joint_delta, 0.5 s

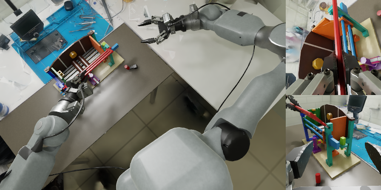R joints -114 -23 50 85 102 28 -59, 529 -236 212, 40 90 -17, 91 -41 0, 80. L joints -25 -22 56 -127 -34 28 17, 501 50 214, 63 -59 -50, -69 -14 -71, 8. Camera 98 34 1074, 22 -14 -96, -55 -84 0

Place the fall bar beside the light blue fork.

L484503537509493474481492
